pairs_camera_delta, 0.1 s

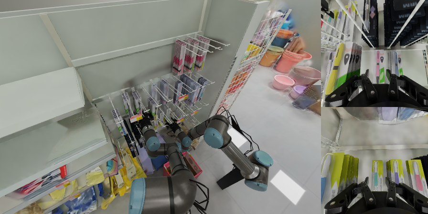R 80 123 1255, -45 -54 71, -89 34 -31, 60. L -145 46 967, -35 -57 74, -93 27 -24, 61. Camera 1690, 0 -67 -74

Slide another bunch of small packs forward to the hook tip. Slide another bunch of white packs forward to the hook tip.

R: position x=-4 y=-5 z=+5 rotation rx=-0.1 ry=+0.1 rz=-0.1 grip=+1 | L: position x=-5 y=-7 z=+6 rotation rx=-0.1 ry=+0.0 rz=+0.1 grip=+1
